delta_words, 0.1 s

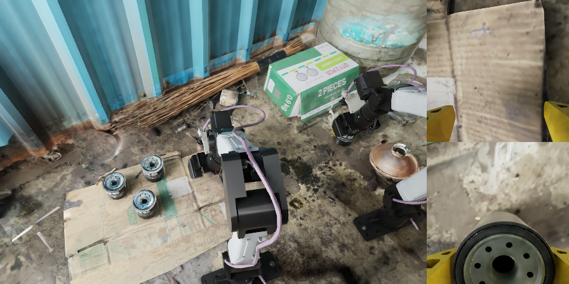R 448 785 629, -4 95 31, 97 -3 23, 68. L -17 802 482, -30 93 21, 91 22 34, 74. Camera 842, 0 81 59, 100 0 0

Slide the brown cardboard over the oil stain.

R left 4 down 4 away 3 tipleft 2 open 26 L right 8 up 18 away 9 tipnear 3 ccw 1 tipleft 13 open 6
